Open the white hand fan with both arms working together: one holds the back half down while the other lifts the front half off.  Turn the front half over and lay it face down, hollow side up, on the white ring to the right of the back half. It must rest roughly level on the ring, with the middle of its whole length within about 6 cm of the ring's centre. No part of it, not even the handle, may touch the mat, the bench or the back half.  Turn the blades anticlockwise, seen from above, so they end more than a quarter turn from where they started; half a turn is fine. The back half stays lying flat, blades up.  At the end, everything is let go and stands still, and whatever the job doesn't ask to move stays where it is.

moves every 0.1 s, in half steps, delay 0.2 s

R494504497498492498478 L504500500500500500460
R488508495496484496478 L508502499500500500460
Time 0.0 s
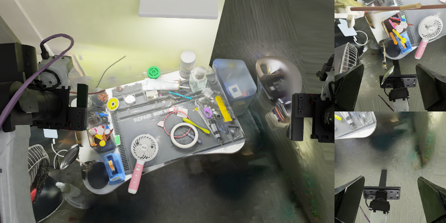C565 R583636304504587548600499494087 L440635312505590544600499493087

R475520486493460489486 L518504498500500500474
R460528480489438485500 L530506499
R442536469490410479500 L547506496
R431536462494392473500 L555506493500496500500
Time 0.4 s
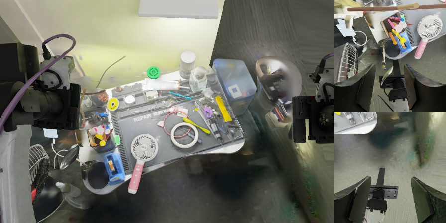C565 R580641303500590544600497508066 L443636312505590543600498491047

R412544452496380472500 L567508488498496502500
R400550453498374472500 L574512484496494502500
R388562454498372472500 L580520481492494503500
R383570458500374472500 L582530479488494503500
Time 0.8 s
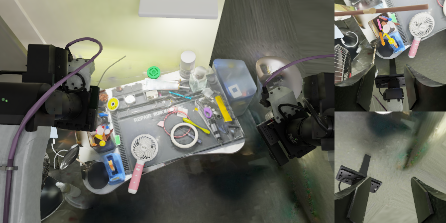C565 R564650294487594532578490562066 L454639312506591540599499486047

R379574461502376472500 L580544477484494505500
R378574467504378474500 L576560474480492504500
R374570475508378477500 L567576474477492506500
R369572481508378477500 L560584475479492506500
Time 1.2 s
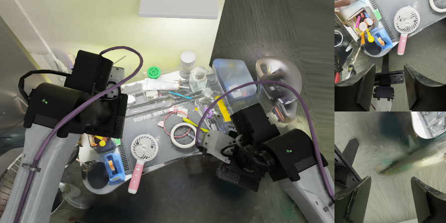C565 R543664282482597516519488597065 L468644307507594534599499483047

R363576486506378476500 L548590474481494506500
R360580490504378476500 L540594475481496506500
R360576496504376476500 L526598476481498506500
R358572498504374478500 L518600477482498504500
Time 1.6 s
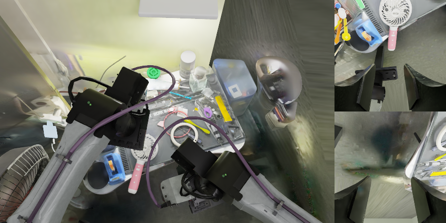C565 R522677276486599504454489588065 L477658302504598522598500482047

R359556506506382482500 L508596479482500504500
R358544512505392488500 L506592480482502502500
R372534513505414492500 L504582482480504502500
R387532512505432492500 L502574482478506502500
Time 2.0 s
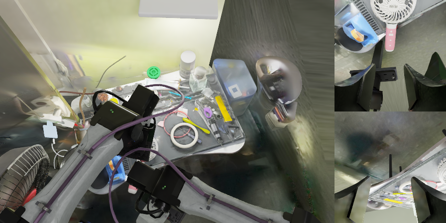C565 R500691275496600497410498543065 L477675298499599512598503481047

R407526508505456494500 L498564482478506502500
R419522507503474494500 L494556481478508502500
R437516505502486496500 L492546481478508502500
R451514504503492494500 L489540483478508500500
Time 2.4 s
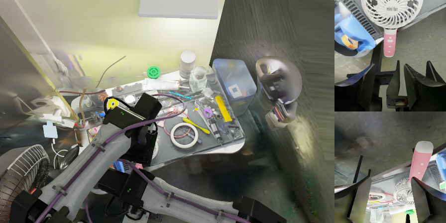C565 R485696276497600498403498523065 L477683296498600505598503479047

R474512500501494492500 L489530483482506500500
R484508499501496492500 L490522481484504501500
R500504496501496492500 L493514483486504501500
R508502495501496490500 L493510483488502501500
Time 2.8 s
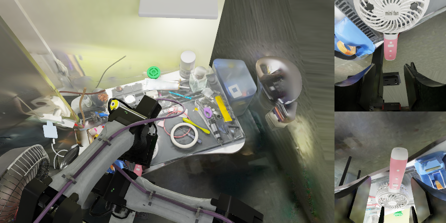C565 R477698278495600498402496521065 L477688296498600500597502476047

R508502495501496490500 L493510483488502501500
R508502495501496490500 L491508483488500501500
R508502495501496490500 L492508481488500501500
R510502495499498490500 L492508481488500501500
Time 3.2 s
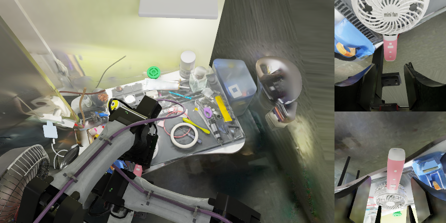C565 R477698278495600499402496521065 L477688296498600500597502476047

R511502493499496490500 L492508481488500501500
R513502493499498490500 L492508481488500501500
R515502493499498490500 L492506481488500501500
R515502493499498490500 L493506483488502501500
R515502493499498490500 L493506485490502501500
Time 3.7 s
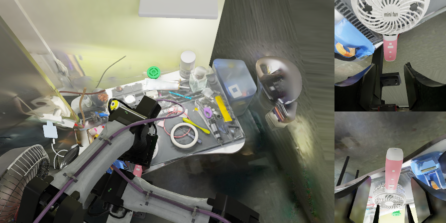C565 R476698278495600499402496520065 L477689296498600499597502476047

R515502493499498490500 L493504485490502503500
R515502493499498490500 L493504485490500503500
R515502493499498492500 L493504485490500503500
R512502495499498494500 L493502485490500503500
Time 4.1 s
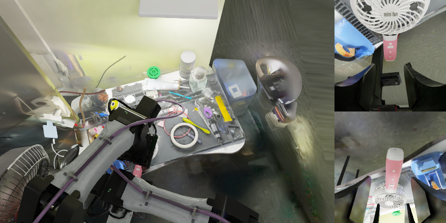C565 R477698278497600499402498520065 L477689296498600499597501476047

R508500499 L493502485492500501500
R506500499 L493502485492500501500
R504500498 L493502485492500501500
R504500498 L493502485492500501500
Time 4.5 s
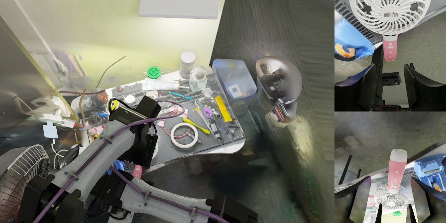C565 R478698277499600499402499520065 L477689296498600499597502476047

L493502485492500501500
L493502485492500501500
L495500488492500503500
L495500488494500503500
L495500490494500503500
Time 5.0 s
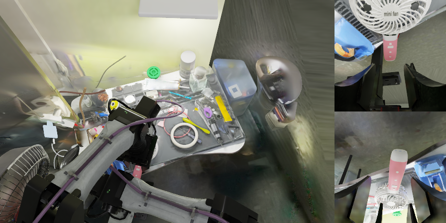C565 R478698277499600499402499520065 L476689296499600498597501476047

L495498490
L497498490
R492514497500498500489 L493508483
R482526494500498500489 L492516475
R476544494500496500493 L491532469496498502500
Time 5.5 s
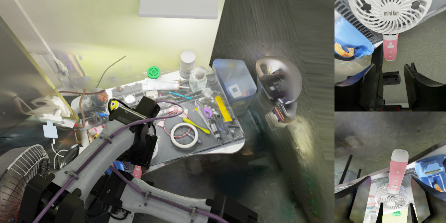C565 R478698277499600499402500519061 L476689295498600497597501476047

R472554496 L494538471
R472544502501498506500 L501540486506494497500
R473536506503500508500 L508536499510494495500
R479538506501500508500 L515528513513492493500
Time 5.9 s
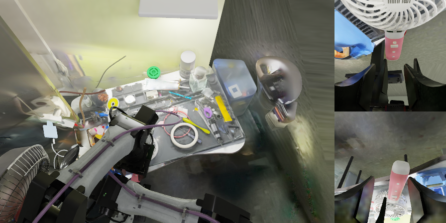C565 R477703275503600498401503517055 L473697288494599489597503476047

R484534503499502508500 L517522517513492493500
R486530501499502506500 L516514519510492495500
R486530501499502506500 L515512515508492497500
R488530501 L511508511506492499500
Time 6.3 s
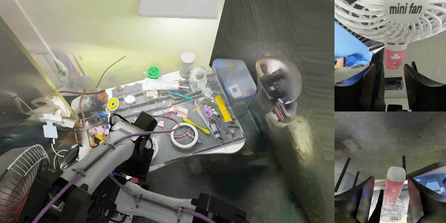C565 R476706276502600499401502517055 L473702289496600492597502477047

R490526501499502506500 L509506507504492498500
R490522501499502506468 L508504503502494500500
R490520501499502506468 L506502503
R490518501499502506480 L506502503
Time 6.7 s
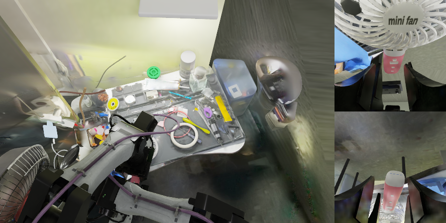C565 R476708276502600499401502517036 L474702290497600494598501478047

R492518499499502506493 L506502503
R492518499499502506493 L506502503
R492518499499502506493 L506502503
R492518499 L506502503
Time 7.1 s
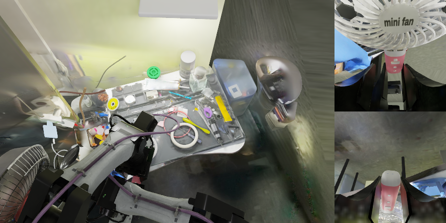C565 R475708276502600499401502517029 L474702290497600494598501479047

R492518499499502506504 L506502503
R494516501 L504502502
R494516501498502504490
R494516499
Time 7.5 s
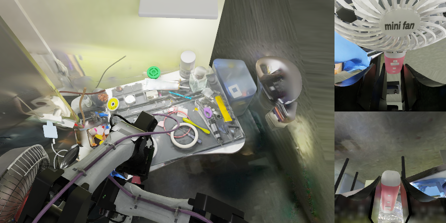C565 R475708276502600500401502516029 L474702290497600494598502481047

R494516501498502504504
R492516501
R492516501
R492516501499502506514
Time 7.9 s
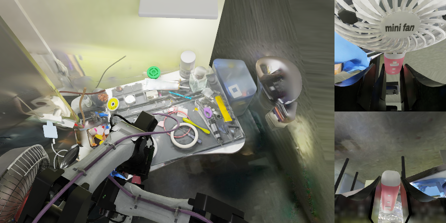C565 R475708276502600500401502516029 L474702290497600495598501481047

R492516501499502506506
R492516501
R492512501
R494512501
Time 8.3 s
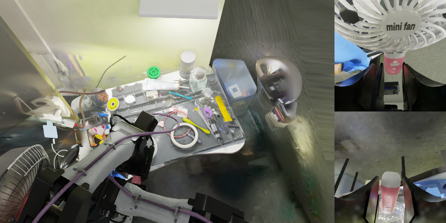C565 R475709276501600500401501516035 L474702290497600495598501481047

R494512501
R494512501
R494512499
R494512501
R496512502498502504487
R496512500498502504487
R498512500498502502492
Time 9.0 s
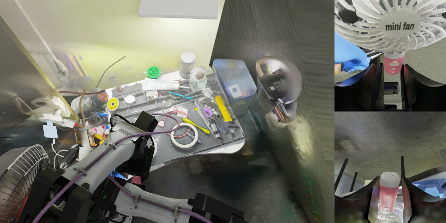C565 R475709276501600500401501516030 L474702290497600495598501481047

R500512498496502502494
R500512498496502502494
R500512498496502502494
R500512498496502502504
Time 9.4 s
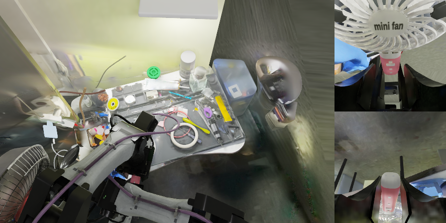C565 R475709276500600500401500516029 L474702290497600495598501481047

R500512500
R498512498
R498512496
R498512496
R498512496
R498512498
R498512498
R498512496 L500500500500500500460
R498512496 L500500500500500500460
R498512496 L500500502500500500469
R498512496 L498500502500500500474
R498512496 L498500502500500500474
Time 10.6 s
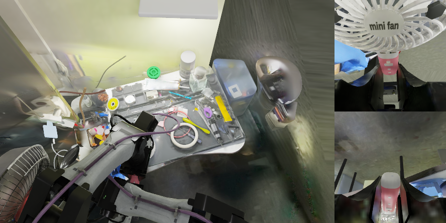C565 R474709276500600500401500517029 L475702290498600494598501482027

R498510496 L498500502500500500474
R505520492494502499500 L498488500
R509530487492502497500 L498478498
R514540481491502493500 L500468496
R520550478487502491500 L501458494
R524554476485502487500 L501448492
R526560474483502485500 L503436492
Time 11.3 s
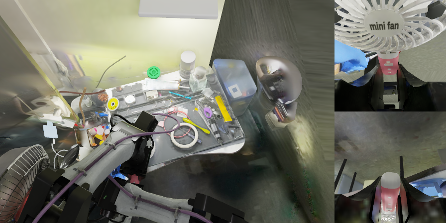C565 R474709276500600500401500517029 L475702290498600494598501481027

R526560474483502485500 L503430490500502498490
R526558474483502486500 L501422490
R525560470481502486500 L499422486
R525560468479500486500 L499422484
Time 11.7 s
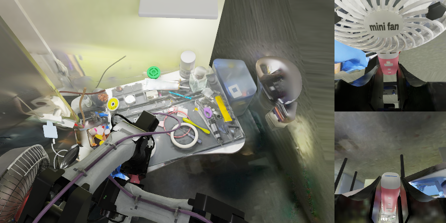C565 R475709277500600502402500518029 L475702291498600495598502481027

R523560466477500486500 L500426482
R523560466477498486500 L499432484
R523560466477498486500 L503450490503502494490
R523558466477498486500 L501468490
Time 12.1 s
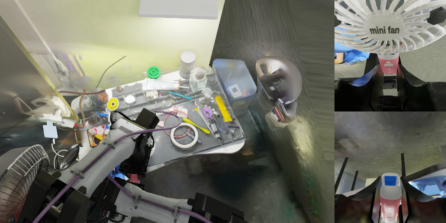C565 R475709277500600503402500519028 L475696290497600494598502481027

R519548471481498488500 L501474492
R514538477485496491500 L503474494
R512526481487496493500 L503474494
R507516487488494495500 L504474496
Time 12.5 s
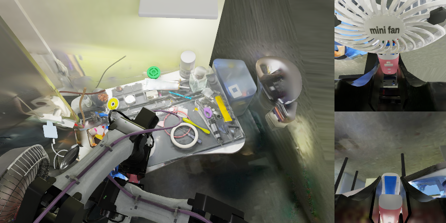C565 R475709277500600503402500519028 L475695289497600494598502481027

R507516487488494495500 L504474496
R507518487488496495500 L504476496
R505518484488496495500 L504474496
R505518484488496495500 L504474496
R506518482488496495500 L504476496
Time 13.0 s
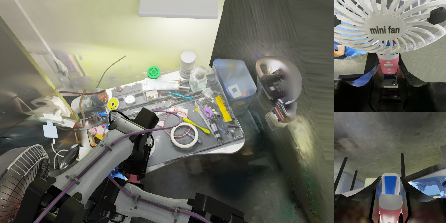C565 R475709277501600503402500518028 L475695289497600494598502481027

R505518484488496495500 L504476496
R505518484488496495500 L504474496
R505518484488496495500 L504474496
R505518484488496495500 L504474496
R505518484488496495500 L504476496
R505518484488496495500 L504476496
R505518484488496495500 L504478498
R505518484488496495500 L504480500
R505518484488496495500 L504480500
R505518484488496495500 L504482500
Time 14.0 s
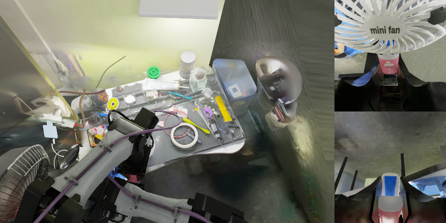C565 R475709277501600503402500518028 L475694288497600493598501481027

R505518484488496495500 L502490500
R505518484488496495500 L500494500
R505518484488496495500 L500496500
R505518484488496495500 L500496500
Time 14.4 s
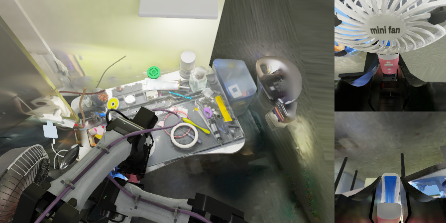C565 R475709277501600503402500518028 L475692288499600494598500481027

R505518484488496495500
R505518484488496495500
R505518484488496495500
R507518485488496495500
R505518484488496495500
R505518484488496495500
R507518485488496495500
R505518484488496495500
R505518484488496495500
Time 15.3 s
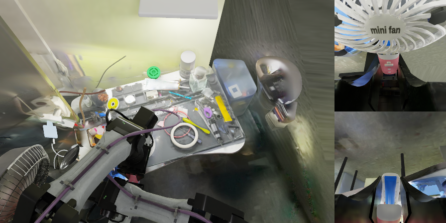C565 R475709277501600503402500518028 L475692288499600494598500481027

R501504488492496497500 L502496502
R499490494494496499500 L504494504
R499492494494496499537 L507486509
R499492494494498499537 L509478513
R501486494494498499526 L514470519
R500480496 L515474515
R506464495 L521474516494498503490
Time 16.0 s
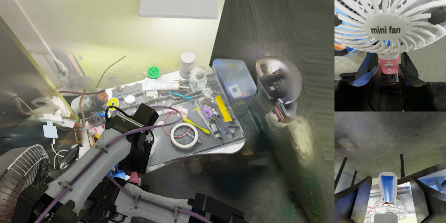C565 R475709277501600502401500517064 L477688291501600498598499481027

R513448493 L527476516490496503490
R533430491494508503500 L535472517493486493490
R547410492495518510500 L542472520496476482490
R563394493494544522500 L552478525501460462490
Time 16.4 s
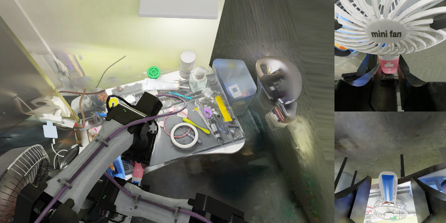C565 R475708276502600501401502517065 L481680297504600501598496480027

R574390498491570531500 L562480531505450446490
R580400501484602543500 L570476546510442429490
R576412503481624553500 L578474551513440417490
R564420504474640564515 L588476556508448410490
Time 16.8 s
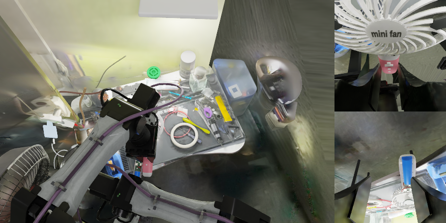C565 R488696275491600498412493548065 L489675300529596507596471502027

R554422505472648572515 L595476562506454406490
R545422508465648577509 L598472569504464404490
R545422512463648579500 L595470564504472406490
R549422518457644579500 L587464562502484408490
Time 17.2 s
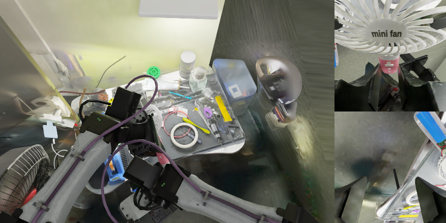C565 R498690275466594500459485590079 L498673305558579518577439520027

R551424518451638580500 L579458559504492408490
R536418523450626586500 L573454557504502410490
R532414525452618590500 L566464550501510416490
R530410529452606594500 L555468539501520422490
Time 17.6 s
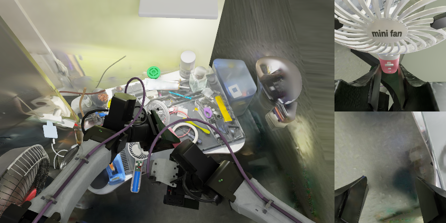C565 R511683278444581516533505594079 L509670311583551522545415526027

R529408533454598596500 L546466530504526428490
R529402539453586598500 L534466519507528440490
R528400543455578599500 L523468510508530451490
R526398548459566599500 L514472501509526463490
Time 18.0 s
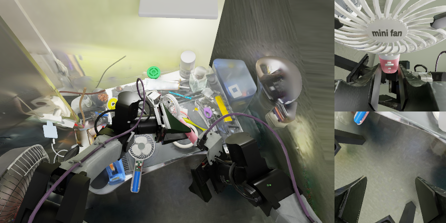C565 R522676285431563536570546554079 L517669318597522514518406528027

R524398550463558599500 L510474499510522473490
R513400555466548597500 L506476499512514481490
R507402557470542596500 L502484500511508487490
R493414558474534588500 L500496500509504491490
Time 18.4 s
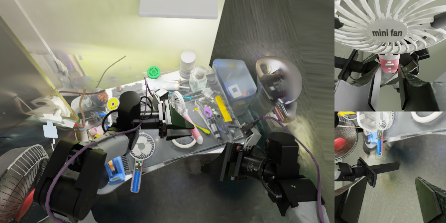C565 R531669294426544552555583508079 L519666318600509504507404526027

R487424557477530582500 L502506502505504494490
R482430551486522569500 L502510502
R482430545495518558500 L502512502
R485426535506512543500 L502512504
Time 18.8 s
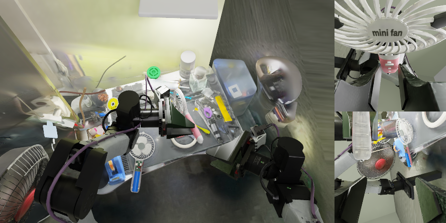C565 R531669302424529559518596477079 L519664318600506502505403524027

R486430525513508531500 L502512504
R492436519518506520500 L502512504
R497446516519506512500 L502512504
R499454512520504506500 L502512504
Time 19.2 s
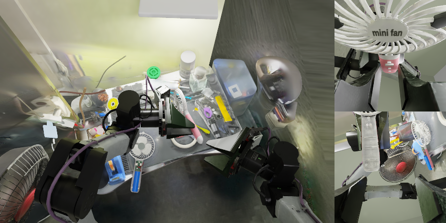C565 R529666305423519561500596470079 L519664318600506502505403524027

R501460510518504504500 L502512504
R499464510516504503500 L502510504
R499466508516504501500
R499468508516504501500 L500496500506500497490
